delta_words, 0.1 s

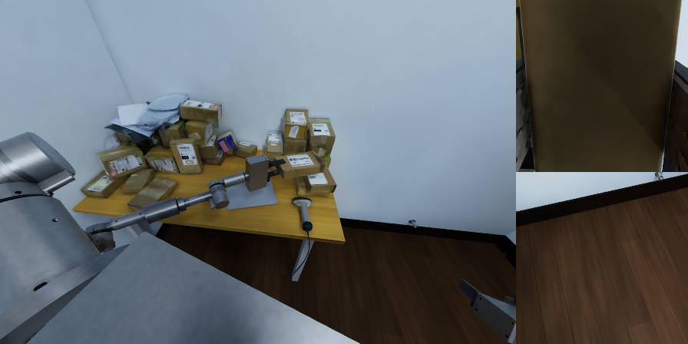R 583 526 137, 34 62 71, 90 -1 -43, 78. L 102 483 605, 89 5 45, 4 -100 3, 43. Base. Head 24 40. Camera 645, 0 65 76, 100 0 0

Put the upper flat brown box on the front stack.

R right 0 L right 49 down 2 away 14 cw 3 close 43 B500500500 E499500
